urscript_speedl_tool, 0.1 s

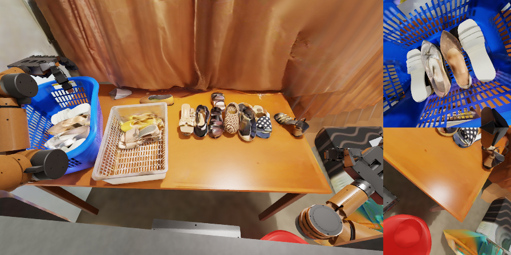R 571 545 311, 2 83 56, -100 -2 6, 150, tips -94 -46 167, -184 -207 115, -161 -231 111, -37 -90 43, -19 -109 35. L -625 495 694, 19 98 -6, -62 17 77, 141, tips -94 48 166, -173 200 126, -149 223 122, -37 90 43, -18 109 35. Base. Head 4 50. Camera 797, -1 77 64, 100 1 0

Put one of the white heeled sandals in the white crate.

speedl(in_tool([0.000, 0.000, 0.000, 0.00, 0.00, 0.00]), a=5) # right
rq_move(0) # right
set_thumb([0.000, 0.000, 0.000]) # right
set_index([0.000, 0.000, 0.000]) # right
set_middle([0.000, 0.000, 0.000]) # right
set_ring([0.000, 0.000, 0.000]) # right
set_little([0.000, 0.000, 0.000]) # right
speedl(in_tool([0.169, 0.087, -0.022, -0.11, -0.05, 0.09]), a=5) # left
rq_move(55) # left
set_thumb([-0.002, 0.050, -0.025]) # left
set_index([0.157, -0.142, 0.127]) # left
set_middle([0.169, -0.163, 0.142]) # left
set_ring([0.000, 0.000, 0.000]) # left
set_little([0.000, 0.000, 0.000]) # left
set_base([0.001, -0.001, -0.01])
set_head([0.00, 0.00])
